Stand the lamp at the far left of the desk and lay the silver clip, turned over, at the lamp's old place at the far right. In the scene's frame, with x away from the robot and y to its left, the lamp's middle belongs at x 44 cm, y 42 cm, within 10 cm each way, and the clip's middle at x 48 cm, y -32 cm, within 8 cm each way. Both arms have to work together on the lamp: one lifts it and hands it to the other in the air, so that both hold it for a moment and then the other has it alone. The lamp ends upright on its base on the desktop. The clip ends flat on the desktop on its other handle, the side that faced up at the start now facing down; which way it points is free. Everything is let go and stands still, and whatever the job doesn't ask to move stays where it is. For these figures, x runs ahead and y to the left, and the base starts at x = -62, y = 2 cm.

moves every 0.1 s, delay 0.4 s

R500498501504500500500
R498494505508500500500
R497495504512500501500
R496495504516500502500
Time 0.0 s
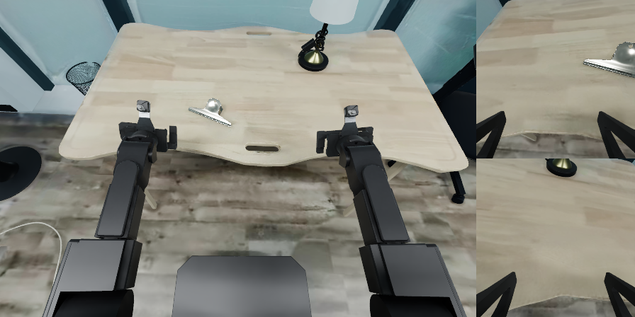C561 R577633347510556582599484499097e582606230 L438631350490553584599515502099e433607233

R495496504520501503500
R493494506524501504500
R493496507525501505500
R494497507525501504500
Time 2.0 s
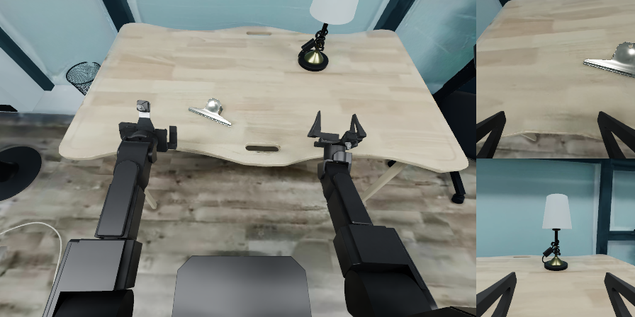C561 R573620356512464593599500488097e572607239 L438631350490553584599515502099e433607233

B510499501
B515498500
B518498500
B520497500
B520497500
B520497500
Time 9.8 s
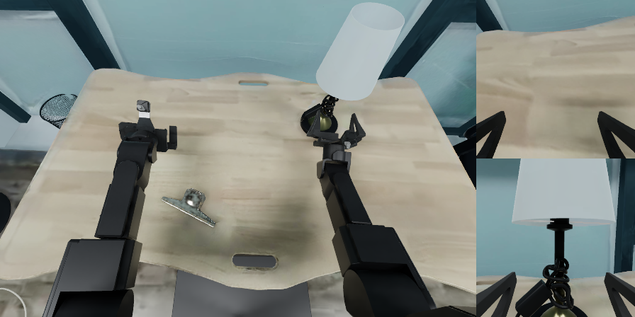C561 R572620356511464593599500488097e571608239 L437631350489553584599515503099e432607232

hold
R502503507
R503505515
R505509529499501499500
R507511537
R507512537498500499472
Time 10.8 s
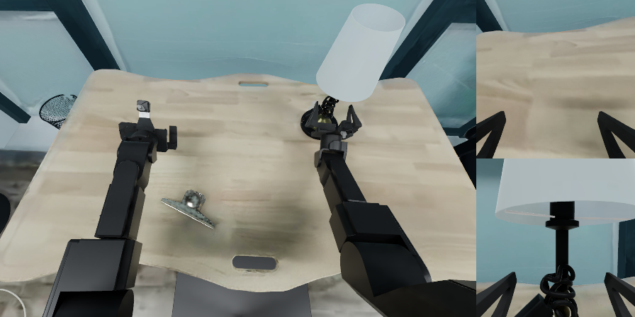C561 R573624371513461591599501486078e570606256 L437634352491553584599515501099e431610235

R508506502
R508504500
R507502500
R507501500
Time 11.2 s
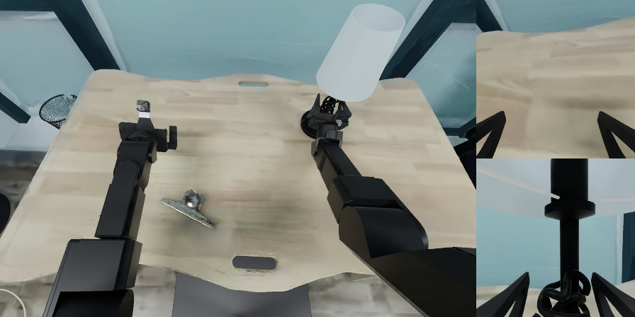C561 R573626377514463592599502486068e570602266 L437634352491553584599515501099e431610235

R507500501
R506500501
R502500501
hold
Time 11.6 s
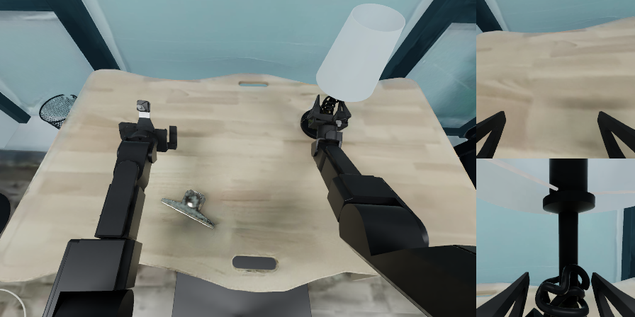C561 R574627376514463592599501486068e571601267 L437634352491553584599515501099e431610235

hold
hold
hold
R499500500500500500460
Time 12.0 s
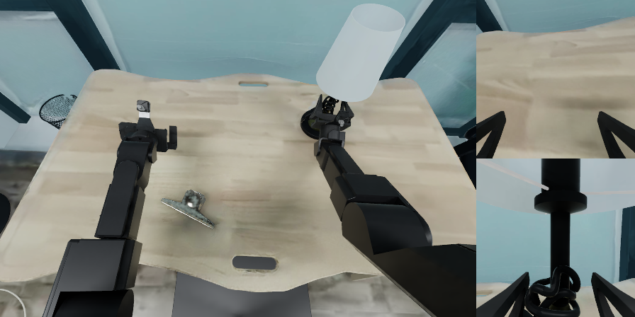C561 R576627376513464592599500486068e572601267 L437634352491553584599515501099e431610235

R499500500500500500460
R500500500500500500460
R499500500500500500464
R500500500500500500476
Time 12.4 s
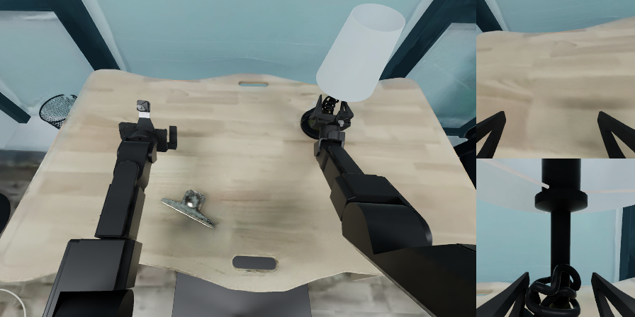C561 R576627376513464592599500486046e572601267 L437634352491553584599515501099e431610235

R500500500500500500476
R500500500500500500476
R500493500 L504497500502502499500
R500487500 L508494501503505497500
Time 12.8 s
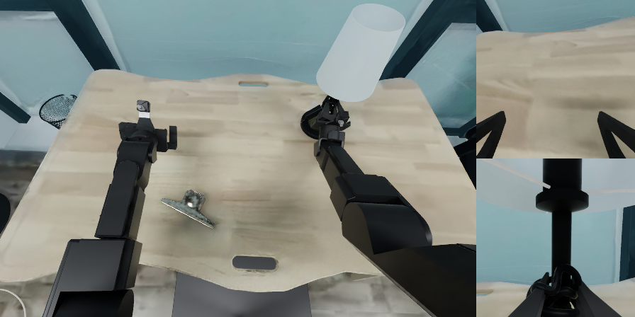C561 R575627377513464592599500486024e572601267 L437634352491553584599515501099e431610235

R499472499 L514490500506508495500
R499460499504500500490 L516484500509511494500
R492448499506497500490 L520480498511514492500
R484437501508493500490 L522478498512516492500
R467440500510485500490 L527477498513518491500
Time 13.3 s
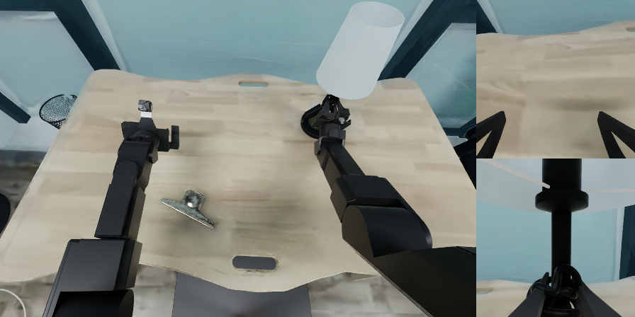C561 R575626376513470594599500486024e572603262 L443631354502547588599509493099e429610234

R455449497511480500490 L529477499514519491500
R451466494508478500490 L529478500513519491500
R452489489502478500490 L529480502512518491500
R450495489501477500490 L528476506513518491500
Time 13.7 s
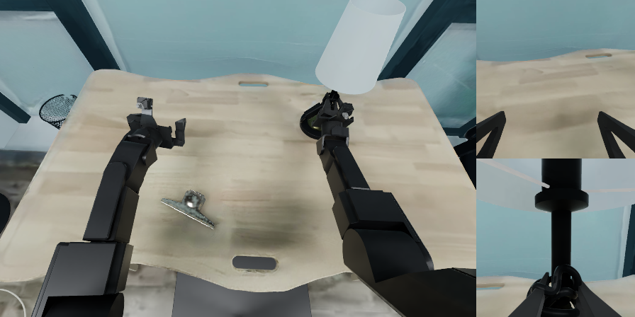C561 R568618375503471596600501497024e572606256 L453622354526530592596498473099e426609234

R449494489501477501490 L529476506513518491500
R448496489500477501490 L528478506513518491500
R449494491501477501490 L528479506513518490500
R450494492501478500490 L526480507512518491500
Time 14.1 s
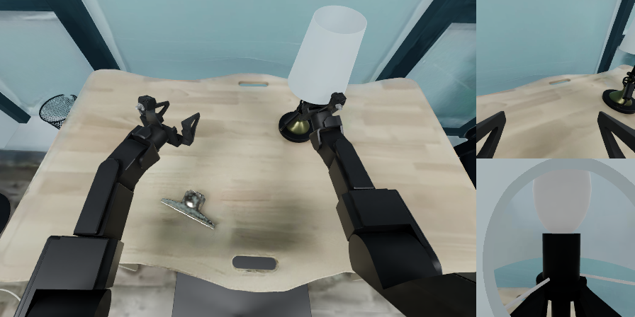C561 R545609372469465588594500533024e575605257 L468609353557501582582493443099e421606240

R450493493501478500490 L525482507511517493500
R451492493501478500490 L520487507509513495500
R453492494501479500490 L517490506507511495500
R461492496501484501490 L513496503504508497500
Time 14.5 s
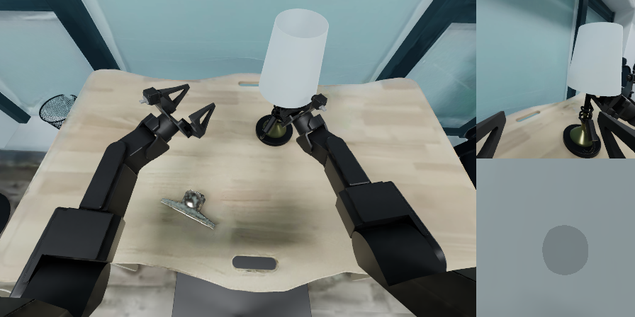C561 R524609367442465573578501562024e576601263 L481597353575473561562495422099e420602252

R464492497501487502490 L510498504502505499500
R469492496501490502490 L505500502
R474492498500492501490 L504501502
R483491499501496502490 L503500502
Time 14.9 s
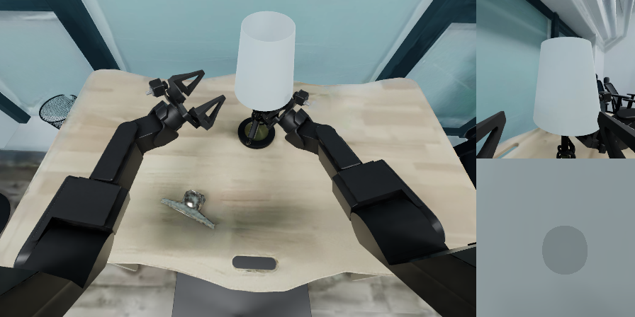C561 R510609365425465556560500580024e575597272 L486593354580462547551500414099e420599261

R489491500501498502490 L503500501
R490491499501499502490 L503499501
R491491499 L503499501
R491490499501499503490 L502499501
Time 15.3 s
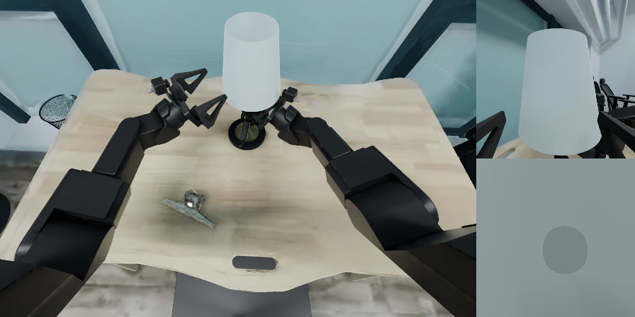C561 R505609364421466550553501585024e573594277 L487593354580462546550500413099e420598264

R491491499501499503490
R491492499
R494493499
R498494500
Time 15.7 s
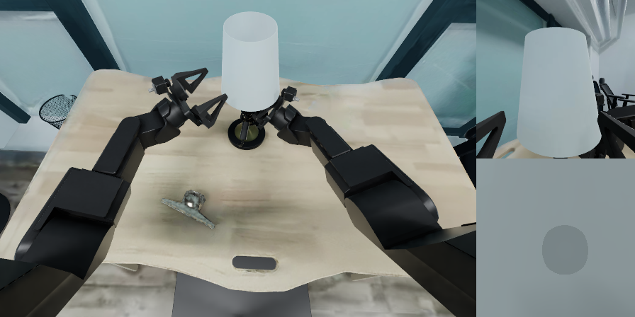C561 R505609364420466550553501585024e573594277 L487593354581462546549500413099e420598264

R500494501
R500494501
R500494501
R500494501
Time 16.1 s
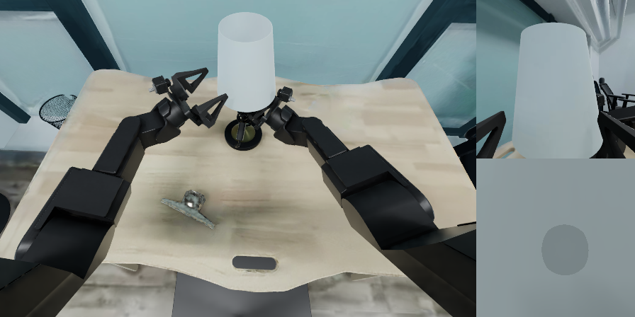C561 R502609364420466550552501585024e572594277 L487593354581462545549500413099e420598264

R500495501
R501497501
R501498501
R501498501
R501498501
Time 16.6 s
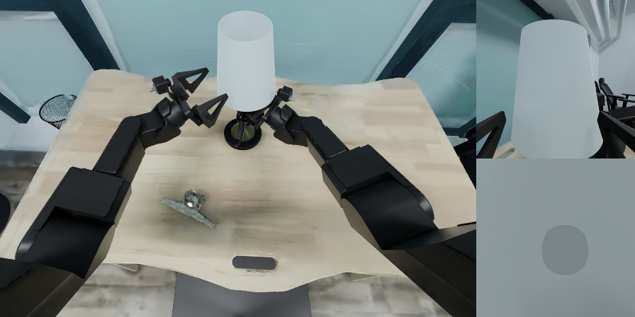C561 R502608364420465549552501585024e572594277 L488593354581462545549500413099e420598264

R501499501
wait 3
L494501496
L488502493
R501493501 L484513492
R501487501 L483524492
R501475499 L487531494498499503500
R501469498 L492530496496499502500
R503468497 L494520497497499501500
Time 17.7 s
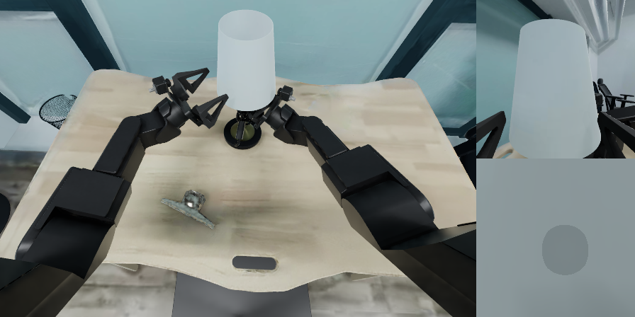C561 R502608364420466550552502585024e572595277 L487591353580459543548501412099e420598264

R504469498 L494512498
R504477498 L496508497
R504486497 L496506497
R504496497 L496506497
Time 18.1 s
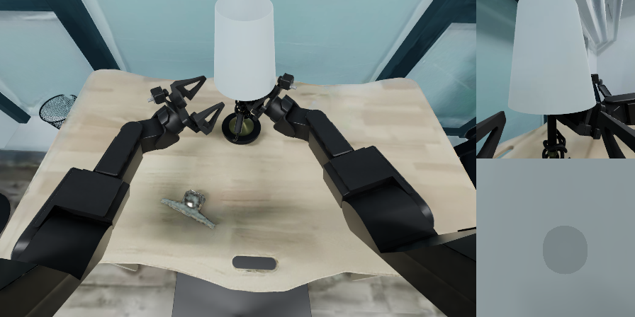C561 R500597365420465550552502585024e572596275 L485599353580460544548500412099e419597264

R504502498 L496506497
R504505499 L496505497
R504505499 L497504498
R504505499 L498501499
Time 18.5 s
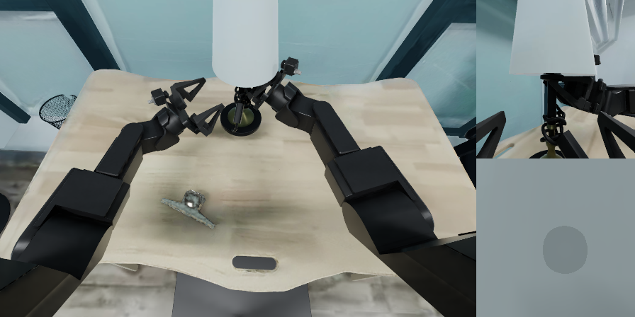C561 R501589364421464549552501585024e572597274 L485599353580460544548500412099e419597264

R504505499
R503504499
R502502499
R502501500
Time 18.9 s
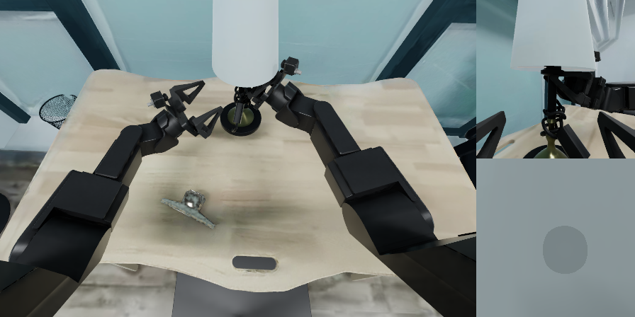C561 R501589364421464549552501585024e572597273 L484601352580461545549500413099e418597263

hold
hold
hold
L505502504500500500464
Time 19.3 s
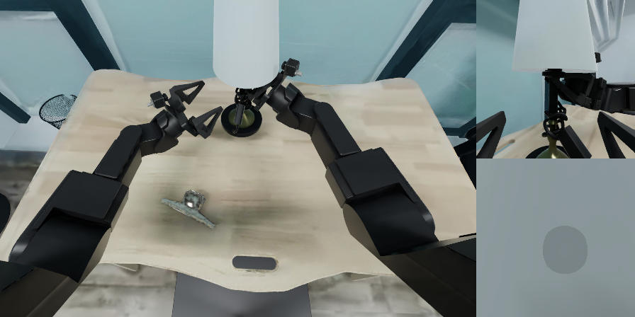C561 R501590364421464549552501585024e572597273 L484601352580461545549500413099e418597263

L511503507500500500464
L524504513500500500478
L535503519
L544497522501502497495
L542497523500502498493
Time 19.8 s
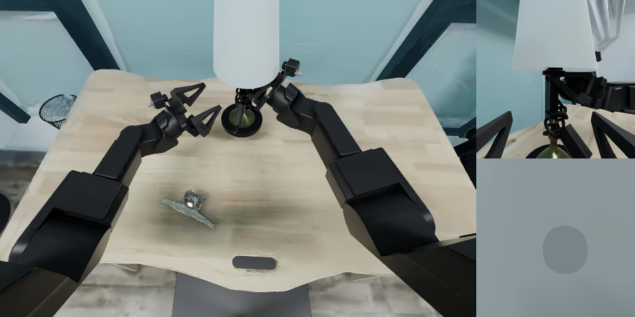C561 R501590364420464549552501585024e573597273 L484603352581463546549500413065e420597265

L535498521
L532497519
L527495514
L523493511
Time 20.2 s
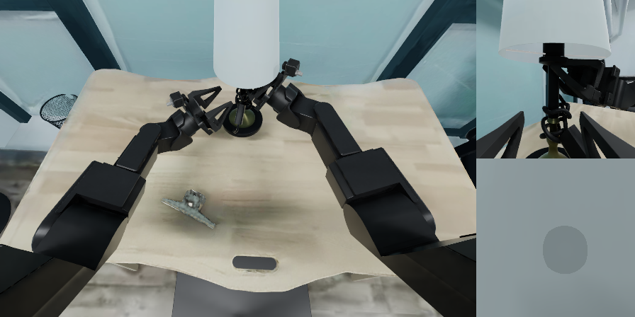C561 R501590364420465549552501585024e573597273 L497606359581463546550500413055e428596272

L515492507501501499460
L510492505501501499460
L509491504502501499460
L507491505502500499476
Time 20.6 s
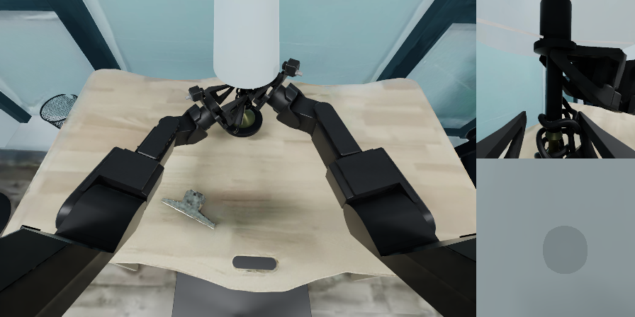C561 R501590364420465549552501585024e573597273 L504607363581464547550499413048e433595277

L508491505501501499476
L508491505501501499476
L507491505
L505491504
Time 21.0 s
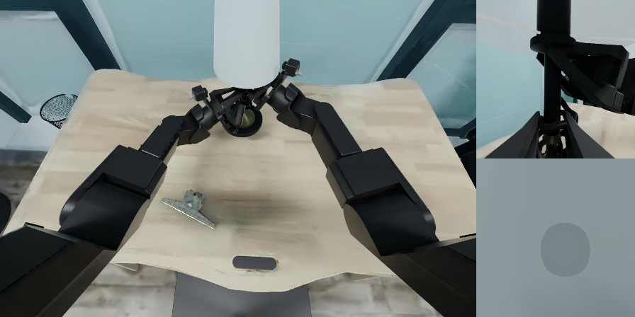C561 R501590364420465549552501585024e573597273 L504607363581463546549499413025e434594278

R498501498 L503492503
R498502498 L502493502
R498503498 L502495502
R498503498 L501496501
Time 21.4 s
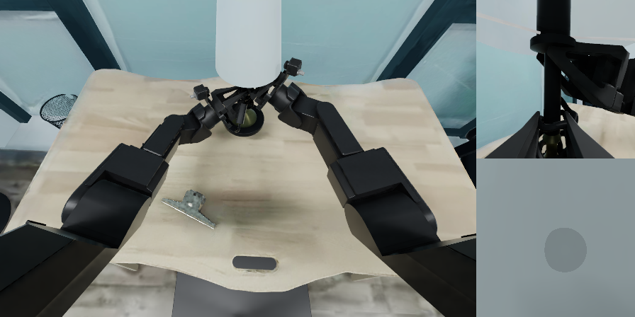C561 R503590365421464550553501585024e573597273 L506607363581463546549499413025e435594279

R498503498 L501497501
R498503498 L501497501
R498503498 L501497501
R498503498 L501497501
R498503498 L501497501
R498503498 L501497501
R498503498 L501497501
R498503498 L501497501
R498503498 L501497501
R498503498 L501497501501500500514
R498503498 L501497501501500500512
R498503498 L500497501501500500510
L498502498
R501499502 L496507497
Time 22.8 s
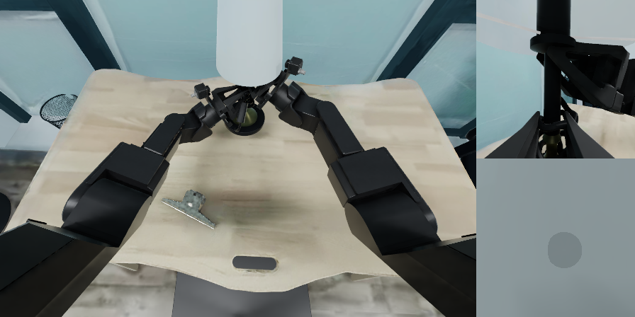C561 R503589365421464550553501585024e573597273 L506606364581463546549499413026e435594280

R501499502 L496507497
R501499502 L496506497
R501499502 L502506499
L507505502
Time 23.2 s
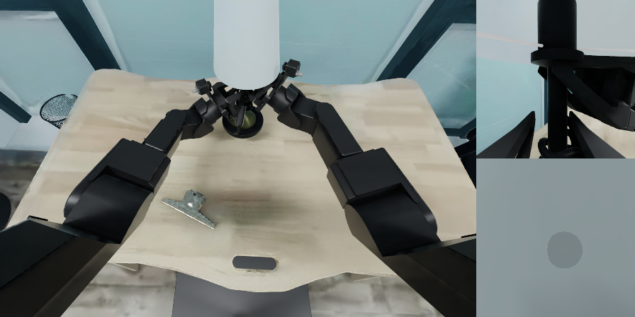C561 R501590364420465548551501586024e573597273 L507604365581462545549501413036e436593281

L505505502499500500464
L505505501498500500464
R499499499 L500503503499499501476
R499498499 L500502503499499501476
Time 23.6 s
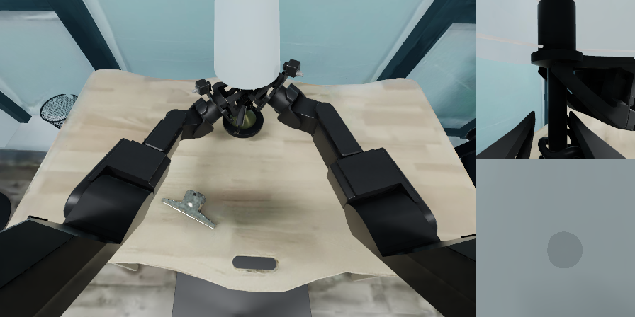C561 R502590364420465549552501586024e573597273 L507604365581461545549501413036e436593281

R499498499 L500502503499499501476
R499498499 L500502503
R499498499 L501502502
R498498499 L501502502
R498497499 L500501502
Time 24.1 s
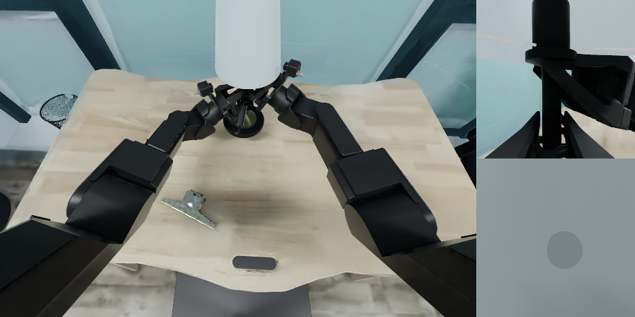C561 R502591364421465550553501585024e573597273 L508605364581461544548500412025e437593281

R498497499
R498497499
R498497499
R498497499
R498497499
R498497499
R498497499
R498497499
R498497499
R498504499 L500494501
R498511499 L500487501
R498511499 L499487500
R495512499499498498490 L496490500501499497490
R496513499498499498490 L496492500501500497490
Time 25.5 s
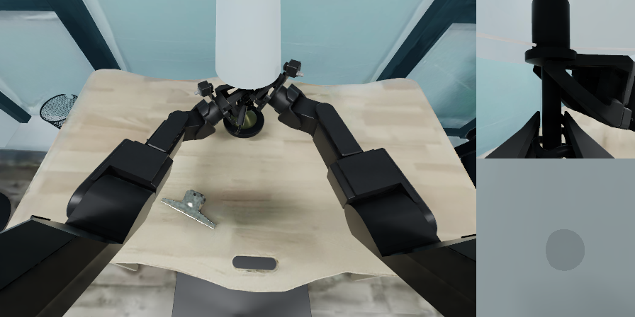C561 R503591365421465550554501584024e573597273 L509605365581463545548500413025e437593280

R497513499497499497490 L496491500502500497490
R497512499497499497490 L497493500
R497513499497499497490 L497494500
R498512499497500498534 L498493500
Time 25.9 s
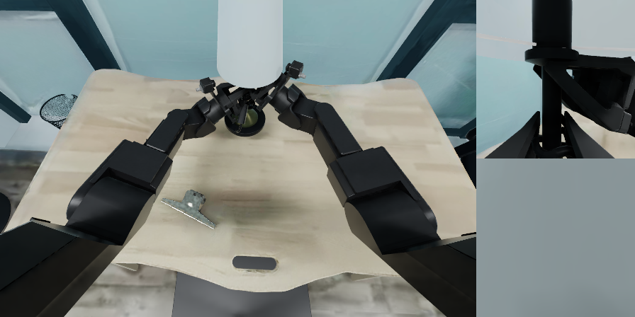C561 R503590365422461549553500585024e573596274 L509604365582465546549500413025e437594280

R499512499497500499534 L499493500
R507510496498500499530 L499493501
R518509494498501499511 L500492502
R533508488498502498500 L493492502501497499490
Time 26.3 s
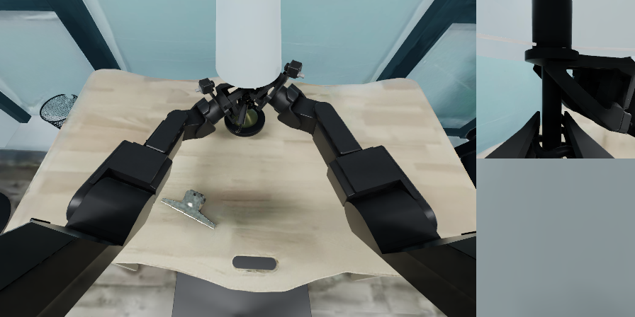C561 R502590364421462548552500586037e573596274 L509604365581464546549499413025e437594280

R545507482498503499500 L486494503501495500490
R552507482499504499500 L473495502501490498490
R550508483499504498500 L462498504501487499490
R538507488499503498500 L450496503502483499490
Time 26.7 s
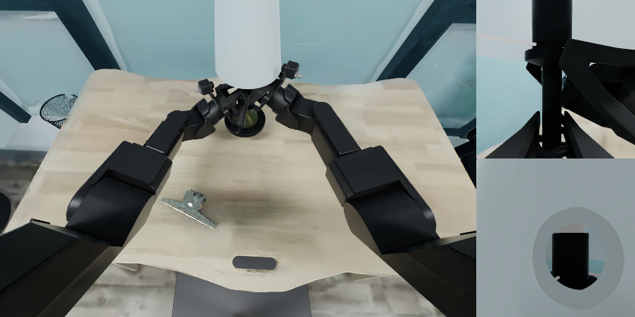C561 R504589360419462545549500587055e576597270 L508603365581464547550499413025e436595277

R530506493499503498500 L444496505501480500490
R520507498498503499500 L438493503502478499490
R516509500498503499500 L437492504503477499490
R514511501497503498500 L437491503503478499490
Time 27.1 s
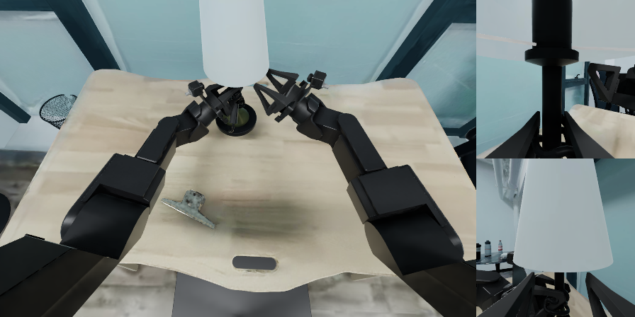C561 R516590353420462546550500587056e582599264 L496605367572465560564499423025e433599270

R514511502497503498500 L438492504502478500490
R515510501498503499500 L437493504502477500490
R514511501498503498500 L436493503502477500490
R511510501498502498500 L436494503502478500490
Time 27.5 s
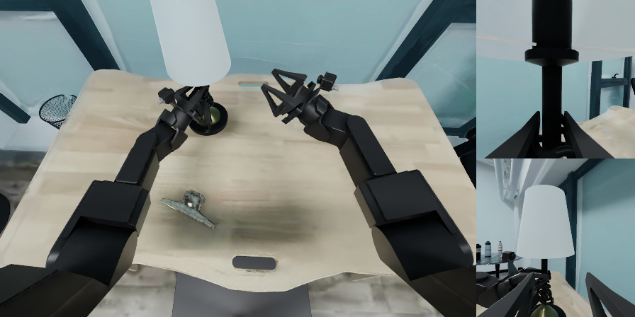C561 R517589353420461546550499587056e585599262 L471605369548465580585498448025e429604259

R506505501 L438494503502478500490
R503502501 L437494504501478501490
R502502501 L437497504501478501490
R502502501 L442499505500479501490
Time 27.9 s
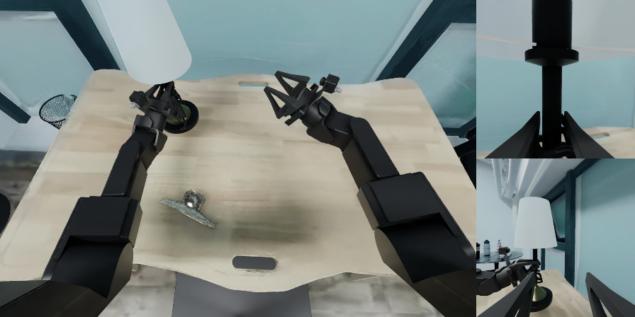C561 R520590352420463547551500586056e586600261 L443606372516464592599499483025e428606252

R501502501 L446497507501480500490
L458490509502485501490
L468488510502488501490
L480490509502492502490
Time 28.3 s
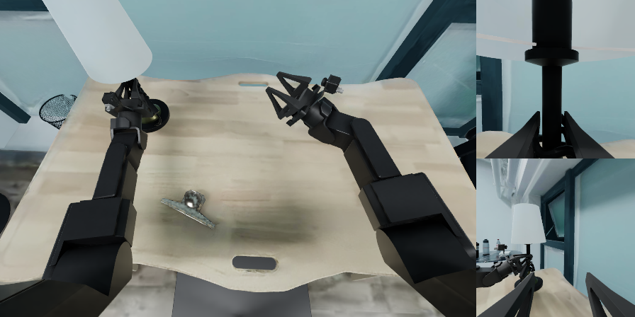C561 R520591352420463548551500586056e586599260 L420607372489465593599499512025e428606252

L485491507502495501490
L494492506
L498490506
L499489506
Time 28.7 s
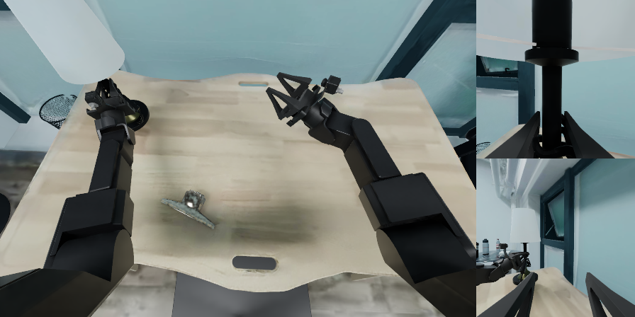C561 R520591353420463548551500586056e586599260 L405607373471465589595498530025e428605255

L499488506
L499488506
L499488506
L499490505
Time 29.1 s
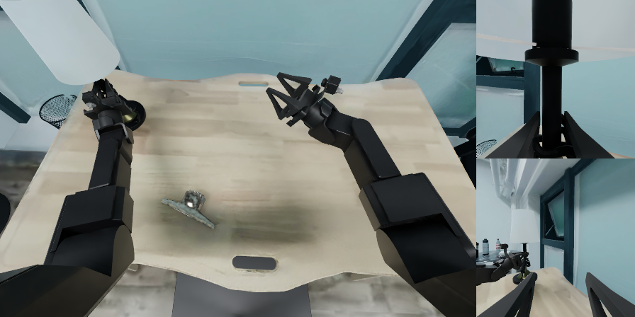C561 R520591353420463548551500586056e586599260 L404608373470466589595498532025e428604256

L499494502
hold
hold
hold
L499506500
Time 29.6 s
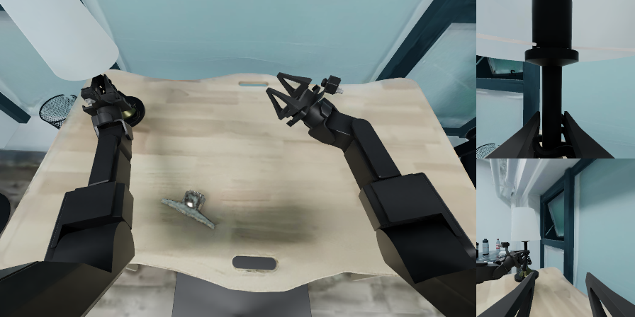C561 R520591353420463548551500586056e586599260 L404605375470464588595498532025e428604257

L499512500
L499523501
L500529502498500500490
L500531502496500499490
L501530502496500499490
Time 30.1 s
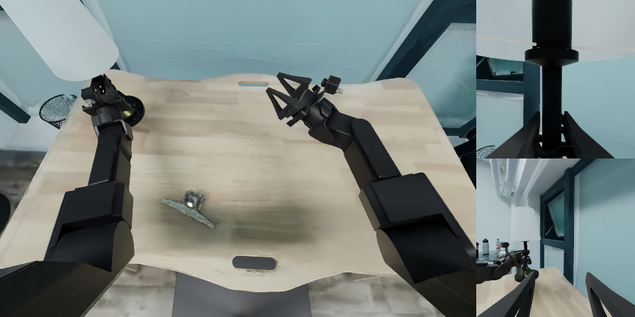C561 R520591353420463548551500586056e586599260 L404607374470463588595499532025e428604258

L501522501
L501516503
L501510503
L500507503
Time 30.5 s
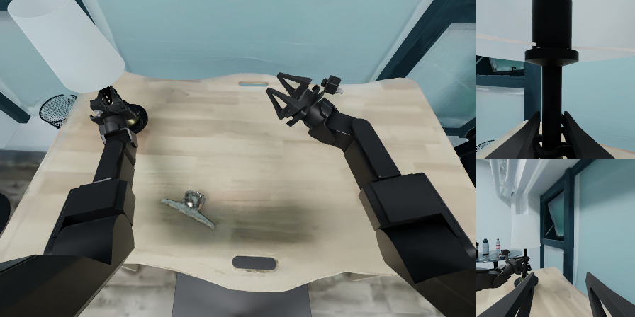C561 R520591353420463548551500586056e586599260 L404617374469464588594499533025e428602261

L501504502
L501502501
L502499502
L502499502
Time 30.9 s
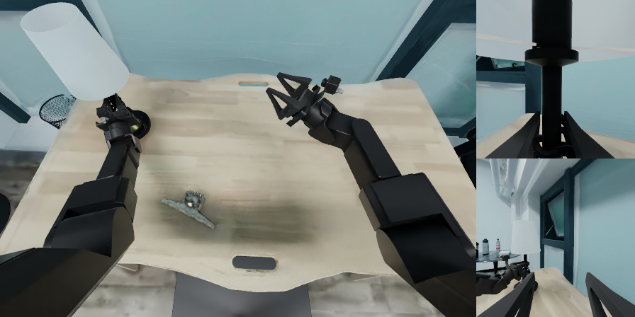C561 R520591353420463548551500586056e586599260 L403622374468465588594499533025e428601263

L502499502
L502499502
hold
hold
hold
